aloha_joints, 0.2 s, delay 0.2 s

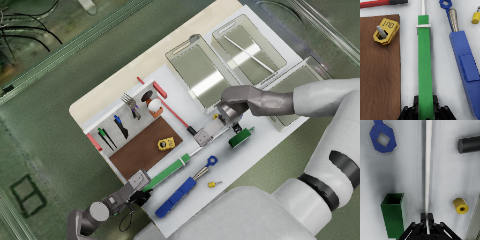R joints 28 65 -69 -104 -15 43 57, 268 -332 21, -3 -11 -99, 100 -8 -2, 3. L joints -8 32 44 -91 12 15 -56, 289 29 19, -4 -65 -76, -100 5 1, 23. Camera 109 34 1206, 23 -20 -95, -64 -77 0
[-0.142, 0.557, 0.762, -1.590, 0.203, 0.265, -0.975, 0.33, 0.483, 1.141, -1.213, -1.817, -0.267, 0.752, 0.991, 0.05]

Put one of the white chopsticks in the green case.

[-0.142, 0.557, 0.762, -1.590, 0.203, 0.265, -0.975, 0.00, 0.527, 1.012, -1.255, -1.840, -0.334, 0.886, 1.052, 0.00]
